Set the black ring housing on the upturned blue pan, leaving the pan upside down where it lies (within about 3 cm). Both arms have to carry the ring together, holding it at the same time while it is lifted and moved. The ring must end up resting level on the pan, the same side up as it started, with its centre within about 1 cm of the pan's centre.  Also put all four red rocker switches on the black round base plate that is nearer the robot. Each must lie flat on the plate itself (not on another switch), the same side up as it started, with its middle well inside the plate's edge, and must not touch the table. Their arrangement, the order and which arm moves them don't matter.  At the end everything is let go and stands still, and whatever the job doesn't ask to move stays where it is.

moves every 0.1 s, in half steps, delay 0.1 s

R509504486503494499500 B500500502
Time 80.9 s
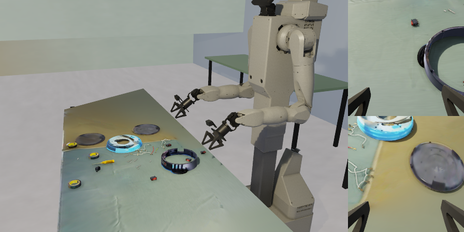C520 R500683771424562481466486593089e646653815 L544681636426558467469513594089e686653693 E500547

R516512472504486495500 L500502494
R535522443505472491494 L499502496
R545528427510462489494
R556532414515454486491
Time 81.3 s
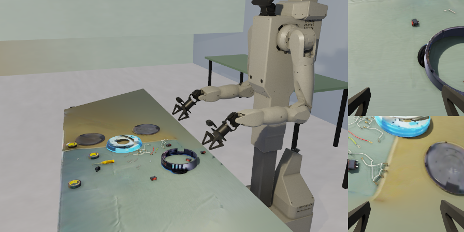C520 R506687762430566472452486587085e644652820 L544681636426558467469513594089e686653693 E500547

R556532409515452486494
R549526411515450488491
R544524412515450488494
R542526417515454488492
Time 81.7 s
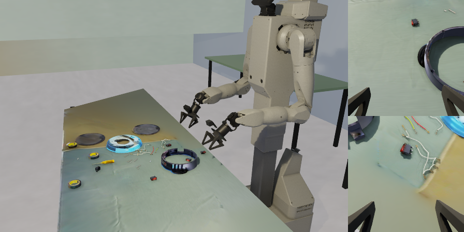C520 R522694740451576457422485561073e635650829 L544681636426558467469513594089e686653693 E500547

R537524420514456490495
R534520423514460490493
R531518426512462491500
R525514430510466491494
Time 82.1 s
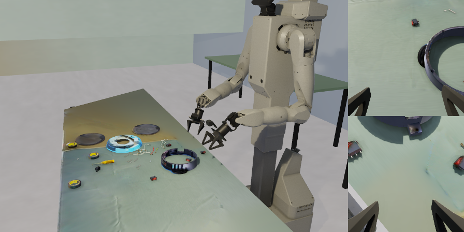C520 R534700723474584452406489532064e621646830 L544681636426558467469513594089e686653693 E500547

R522514433509466493500
R522514432509466493493
R526512428509466493495
R526512422509466493494e447488434
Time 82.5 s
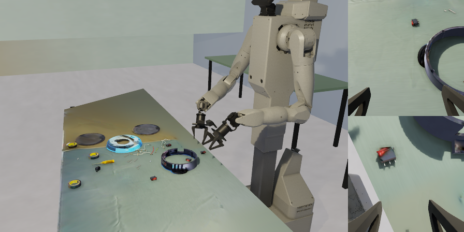C520 R543706711493589455400495506056e608643824 L544681636426558467469513594089e686653693 E500547

R530510417507464492500e451488423
R522506433505474493500
R512502453503484497500
R495498479502494501500
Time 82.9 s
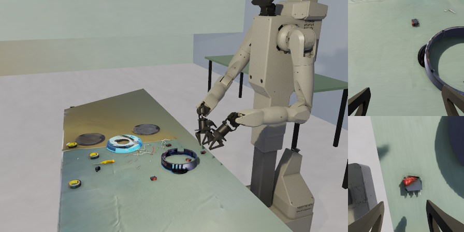C520 R550708697507591459401500485052e600641814 L544681636426558467469513594089e686653693 E500547

R493500495
hold
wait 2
R495514492501494498500
R492528482501488498500
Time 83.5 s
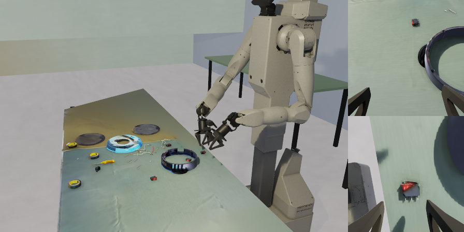C520 R550709696508591460402501482052e598641811 L545681636426558467469513594089e686653693 E500547

R488536479500490500500
R488532474498492499500
R495526483
R499520491
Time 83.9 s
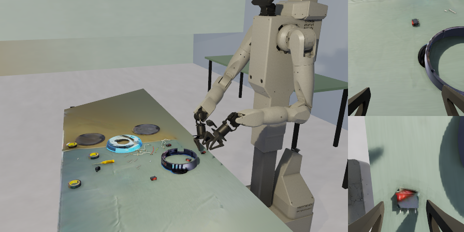C520 R549717694511592461403502476052e597640806 L545681636426558467469513594089e686653693 E500547

R498512495
R499508496
R499504496498500499464
R500500494497500501464
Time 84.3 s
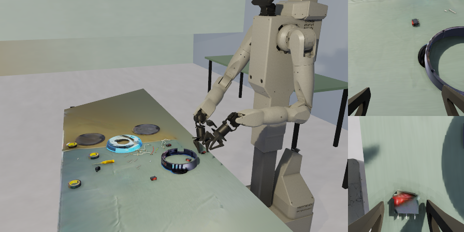C520 R548719693511592461403502476044e597640804 L545681636426558467469513594089e686653693 E500547

R499498496499500502479
R499498496500500500489
R499500497500500500489
R499498496500500500489
hold
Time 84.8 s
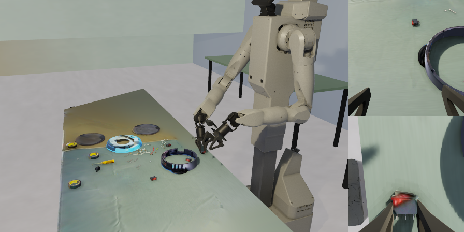C520 R548719693511591461403501476027e597640804 L545681636426558467469513594089e686653693 E500547

hold
hold
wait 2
R499478504500506500490
R496456505500512500490
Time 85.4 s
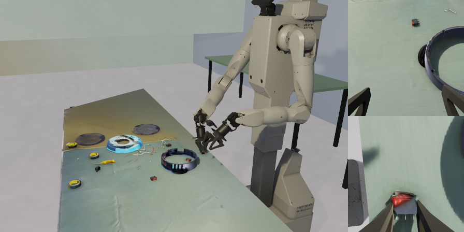C520 R548719693511592461403501476027e597640804 L544681636426558467469513594089e686653693 E500547

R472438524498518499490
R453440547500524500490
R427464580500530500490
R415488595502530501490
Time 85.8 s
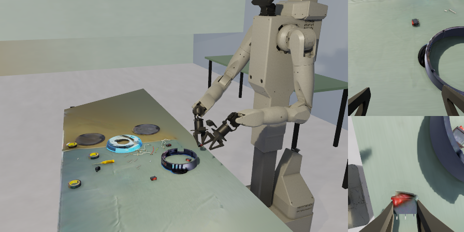C520 R541707697505591459401501490027e597640810 L545681636426558467469513594089e686653693 E500547

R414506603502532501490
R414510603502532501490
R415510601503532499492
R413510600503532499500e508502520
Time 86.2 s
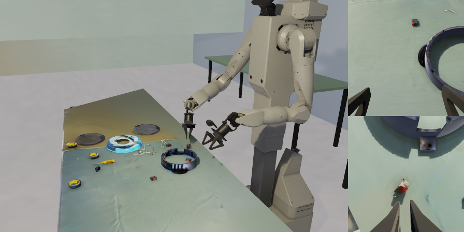C520 R523705716495591459401500512013e597639818 L545681636426558467469513594089e686653693 E500547

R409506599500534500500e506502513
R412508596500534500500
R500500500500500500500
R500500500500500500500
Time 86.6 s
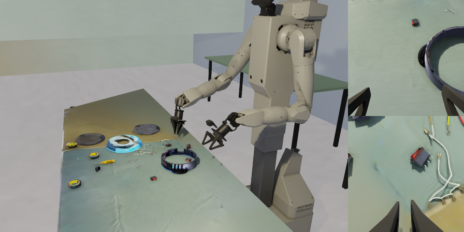C520 R505706734486591462406499533014e598639821 L545681636426558467469513594089e686653693 E500547

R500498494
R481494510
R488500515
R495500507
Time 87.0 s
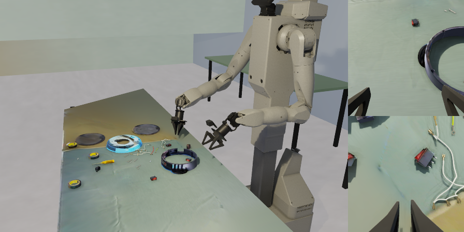C520 R507706732487591460406501533014e598639821 L544681636426558467469513594089e686653693 E500547

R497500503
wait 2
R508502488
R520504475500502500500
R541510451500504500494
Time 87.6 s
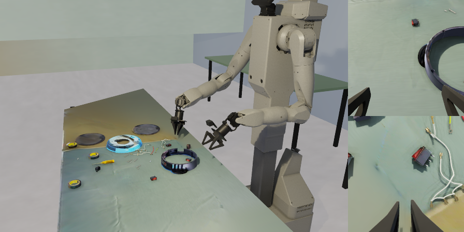C520 R506706733486591461406500534014e599640820 L544681636426558467469513594089e686653693 E500547

R562514427498504499494
R575518414497504497494
R574518418
R551522442496502499500
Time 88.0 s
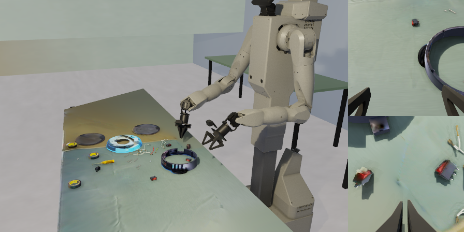C520 R515708721484591462407500538004e604643814 L544681636426558467469513594089e686653693 E500547

R533526461e533516461
R516534485
R512540490
R517526489
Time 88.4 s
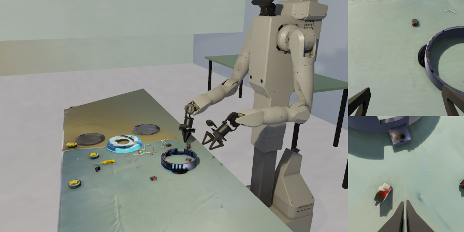C520 R520713715483591461408499538003e610646808 L544681636426558467469513594089e686653693 E500547

R521510484
R525502479
R524500475
R523500476
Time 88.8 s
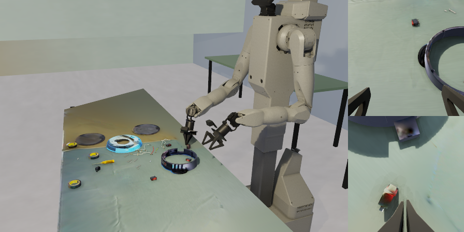C520 R523716713484591461408500538003e611647806 L544681636426558467469513594089e686653693 E500547

R525500479e523508478
R525500479e525508479
R528500474
R526482480493514502505
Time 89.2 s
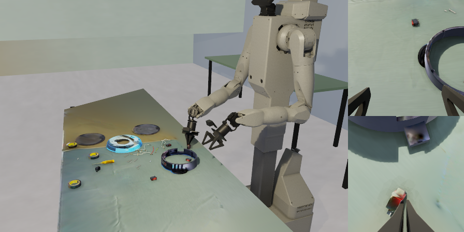C520 R525716710483591462408499538003e616648803 L544681636426558467469513594089e686653693 E500547

R517460489487528506505
R531460496483532505540
R549472499484530503540
R543490494489516500530e579512475
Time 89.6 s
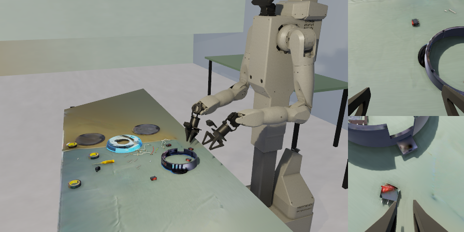C520 R526707710470586460417497556029e627651800 L545681636426558467469513594089e686653693 E500547

R531502490495504496510e538504484
R507500492
R494494500
R496496501
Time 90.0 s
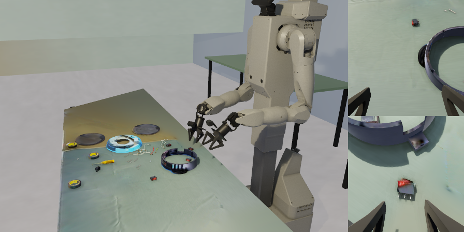C520 R532707709470585458419501559048e636652797 L544681636426558467469513594089e686653693 E500547

hold
hold
R495514490
R490528481
R487542476
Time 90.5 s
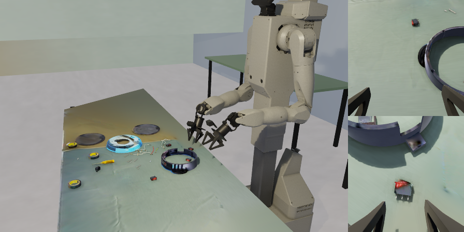C520 R531709709469585458420500559048e635652796 L544681636426558467469513594089e686653693 E500547

R488546474
R493538485
R496524492
R499514497
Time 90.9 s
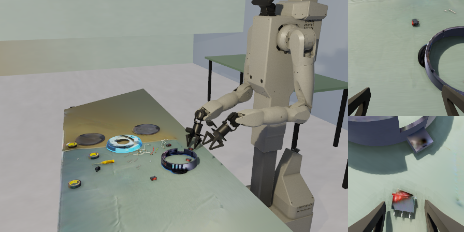C520 R529717706469586458419500559048e632651792 L544681636426558467469513594089e686653693 E500547

R497506497
R499504497499498502467
R499500496499498502467
R501500498500500500480
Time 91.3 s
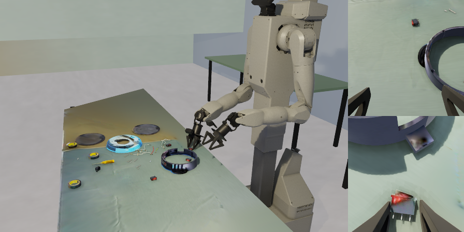C520 R528718705469585458419500559032e632651791 L544681636426558467469513594089e686653693 E500547

R501500498498500499488
R501500498498500499488
R500500500500500500488
R497478501500502500490
R496454505500504500490
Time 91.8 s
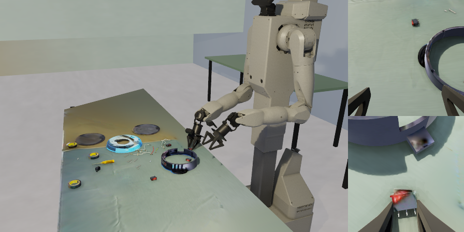C520 R528718705469585458419500559028e632651792 L544681636426558467469513594089e686653693 E500547

R473436528500508500490
R452434551498510499490
R423462585499514502490
R408482601501514503490
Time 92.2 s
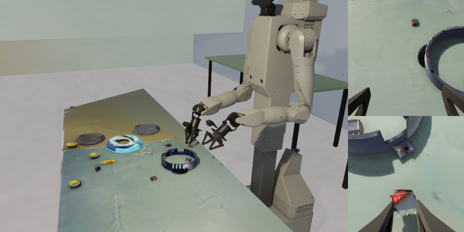C520 R523707711467585459423501564028e631651794 L544681636426558467469513594089e686653693 E500547

R406494602502514501490
R408500601500514500490
R407498600500512500490
R407498600500512500490
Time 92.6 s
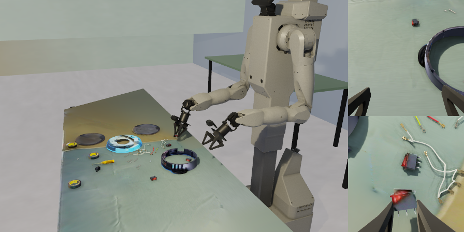C520 R504706732463585463430500571028e622650800 L544681636426558467469513594089e686653693 E500547

R404496602501514503490
R402494601501514503490
R405496598500512500490
R405496600500512500490
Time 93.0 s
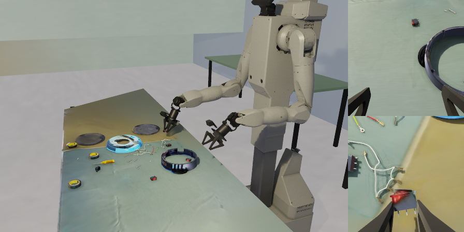C520 R486706752459585467437500578028e611646805 L544681636426558467469513594089e686653693 E500547

R401494603499514502490e432470507
R403494603500514500490e428464504
R416500587500510500490
R426502569500506500490
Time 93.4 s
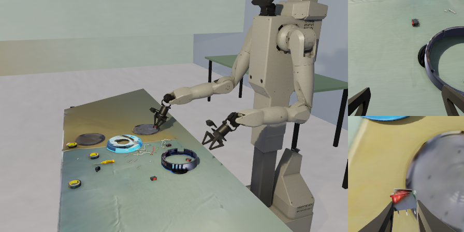C520 R468706773457585471445500583028e597640807 L544681636426558467469513594089e686653693 E500547

R448522549
R467540533
R487542512
R502536501
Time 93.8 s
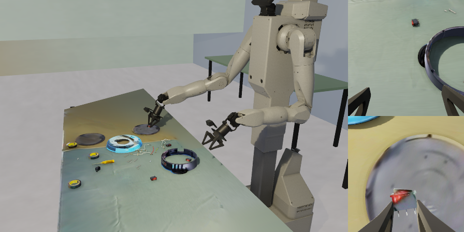C520 R457711783455585472446499584028e587634807 L544681636426558467469513594089e686653693 E500547

R505520493
R503508492
R498498495
R495496496
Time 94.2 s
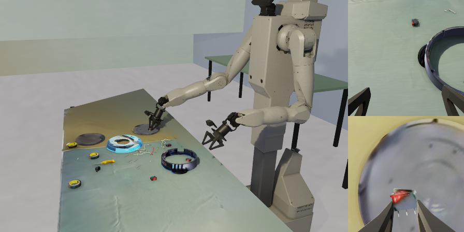C520 R459716783457586472446500584028e585633806 L544681636426558467469513594089e686653693 E500547

R497496497
hold
hold
R503504499
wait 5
R500500500500500500518
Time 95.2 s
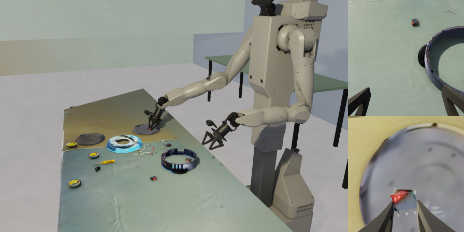C520 R458715782456585472446500584028e585633806 L544681636426558467469513594089e686653693 E500547

R500498500500500500518
R500498500500500500514
R499498502
R501474498
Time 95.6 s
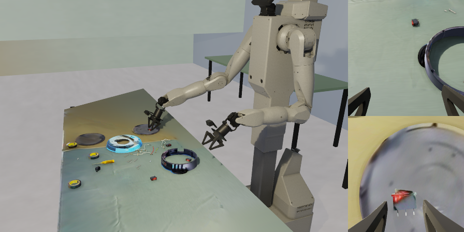C520 R458715782456585472446500584044e586633806 L544681636426558467469513594089e686653693 E500547

R501454496499498502500
R508436473499496504500
R516434461499496502500
R528456423497494501500
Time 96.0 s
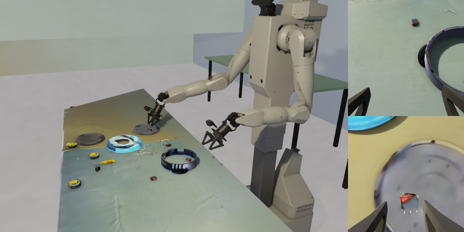C520 R458705779455585471445499584044e589635807 L544681636426558467469513594089e686653693 E500547

R534478393497494501500
R540498370497492501500
R547508364497492501500
R543506369497494501500
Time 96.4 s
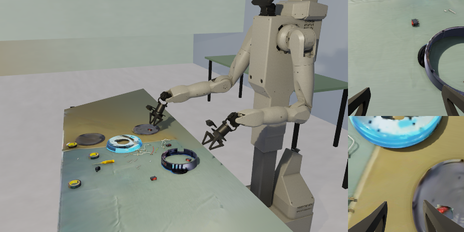C520 R464700759455583468442500581044e594638801 L544681636426558467469513594089e686653693 E500547

R540502372496494501500
R538500371496494501500
R538500371497494501500
R536498369497494501500
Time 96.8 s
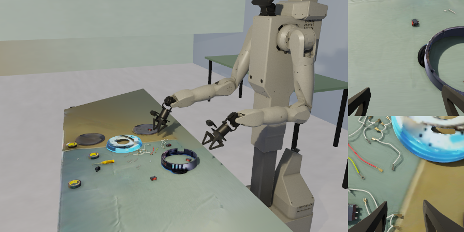C520 R472701734455582465439500579044e598639788 L544681636426558467469513594089e686653693 E500547

R535496368497492503500
R536498369497492503500 L487510502505494498494
R536498370497494503500 L473522505508486496494
R532498388497494501500 L451532512513480494486
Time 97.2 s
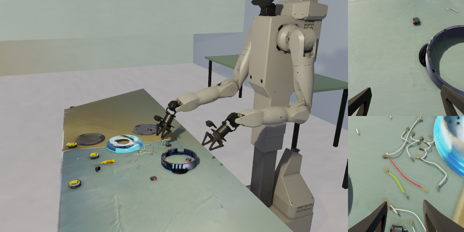C520 R479701710455581462435500576044e601637775 L544682635428560465466513593085e683653694 E500547

R526496403496494501500e495482462 L436536519517476493490
R520496420e490484473 L431540522519474494484
R513498435499498502500 L428538523519474494489
R514500437 L431540522520474492483e399478527
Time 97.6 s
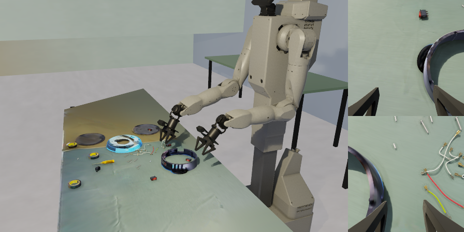C520 R484700690456580459433501574044e601634766 L534691636438567459451507587064e666651704 E500547

R519496428497496501500 L430540524520476492490e401472515
R519494435497494501500e488484479 L441528515515482495490
R512496453e486486491 L458518504510484497495
R498498489 L473508511506494500500e472490494
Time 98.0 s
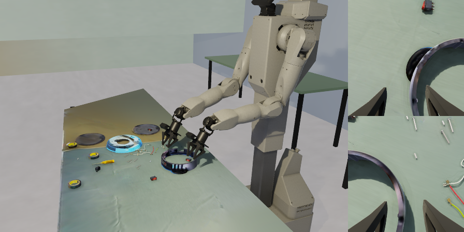C520 R489700677456579457431501572044e600631761 L523698638448575458437501578047e649647708 E500547

R488502510 L488502509e496500488
R495504509 L503506497
R498504506 L510506489
R497502503 L506506494
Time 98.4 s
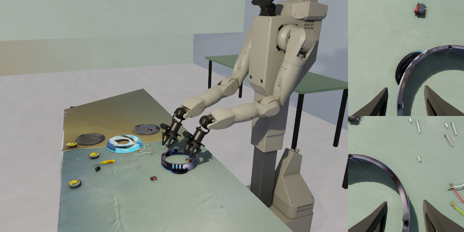C520 R488700676456579457431500572044e599630760 L519698641448575459436497577045e645646708 E500547

R497502503 L504506499
R497502503 L503504499
hold
hold
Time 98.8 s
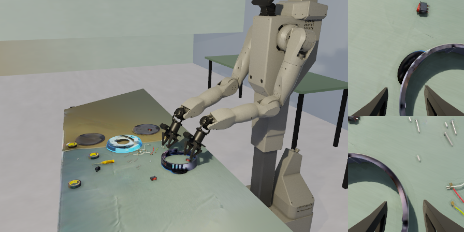C520 R488700676456579458431500572044e599630760 L520698640448575459436498577045e646646708 E500547

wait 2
R503516503 L508516501
R506530506 L518532504
R509546505 L524554504
R507554505 L524568504499500497500e525510471
R506542500e480488503 L514554503e518508462
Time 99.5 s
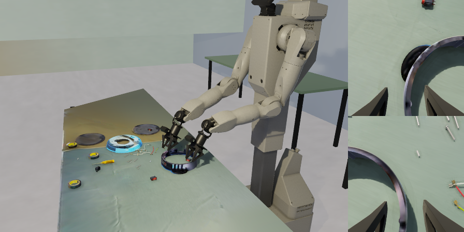C520 R488707678455579458431500572044e598629760 L522705640449575458436499576045e648647707 E500547

R502520494e480490503 L506534494
R496508499 L504514484
R491502501 L499506497
R496502499500500500460 L493498502502500501460e503502480
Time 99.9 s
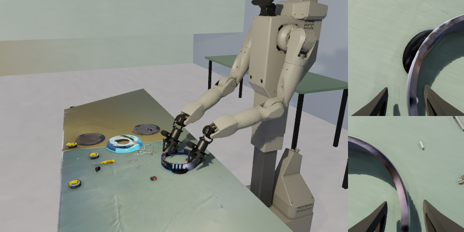C520 R489711677456579458431500572044e595628760 L525713641450576458436500577045e651648703 E500547

R503504499501500498460 L493498502502500501460e505502474
R503502497498500499470 L496496494499500502470
R500500500500500500489e495502509 L502498490498498499490
R502502501500500500489e495502509 L501496492500498500489
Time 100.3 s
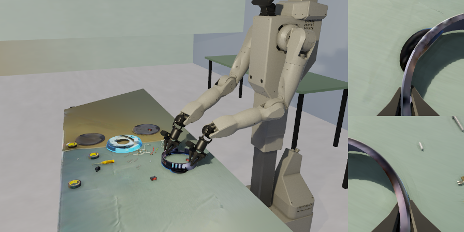C520 R489712677456579458431500573011e594627760 L524713642449576459437499577011e651648700 E500547

R499502504500500500489 L499496491500498500489
L500498494
L500498494
L500498494
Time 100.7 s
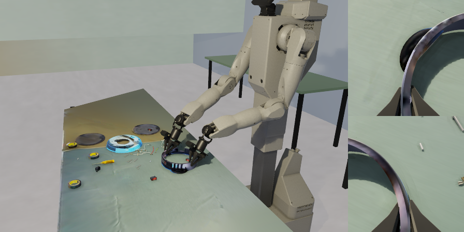C520 R489712677456579457431501573011e594627761 L524713642450576459436499577011e651648700 E500547

L500498494
L500498494
L499498496
L499498496
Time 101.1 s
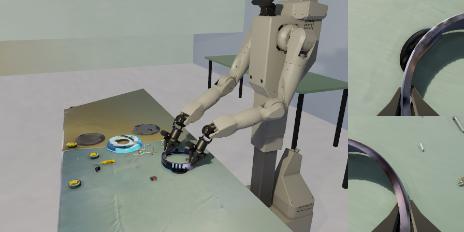C520 R489712677455579457431501573011e594627761 L524713642450576459436499577011e651648700 E500547

L499498496
L501498496
L501498496
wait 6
R499490502 L501492498
R499480502 L501480498
R499462502 L501462496
R502450501 L504450495e517506487
R504452501 L505450498e519506483
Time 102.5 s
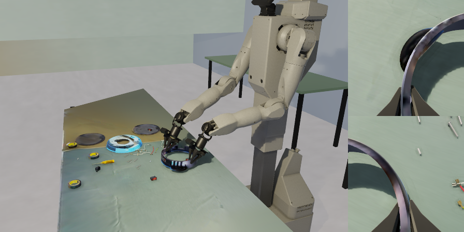C520 R488706677456579457431501573011e595629763 L523708642450577460436499577011e651648700 E500547

R504460501e498514529 L504458495
R504480499e494506523 L503478497
R500496506 L502496501
R499502504 L501504504
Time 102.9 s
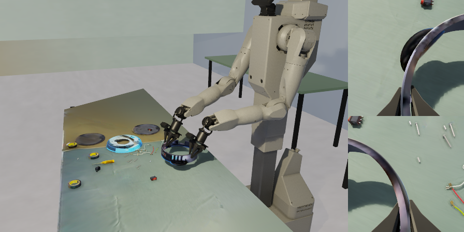C520 R489698676455578456431501573011e596632767 L524700641450576459436499576011e653648699 E500547

R501504504 L502504505
R501504504 L501504504
R501504504 L501504503
hold
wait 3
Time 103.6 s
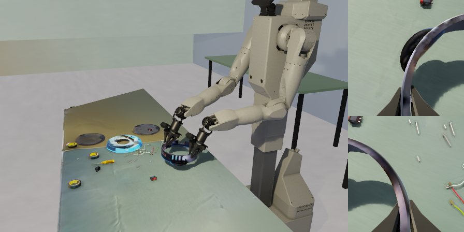C520 R489698677456578457431501573011e595632768 L524700642450576459436499577011e653648698 E500547

hold
B504501499
B509503498
B514504498
B517506498
B519506497
B519506497
